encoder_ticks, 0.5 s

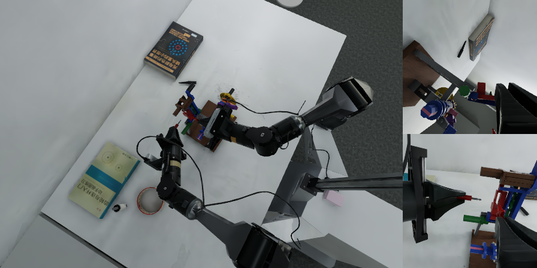R joints 56 117 -104 -60 57 77, 425 52 235, 86 -1 -52, 4 -99 10, 4. L joints 1 116 -83 -84 51 -10, 502 120 192, 50 -77 -39, 57 -5 82, 9. Camera 321 237 876, 13 -22 -97, -87 -49 0
2690,3382,870,1361,2692,2922,4,2055,3362,1108,1096,2626,1932,9

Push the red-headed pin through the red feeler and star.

2642,3448,799,1378,2688,2978,0,2052,3362,1103,1093,2619,1932,0
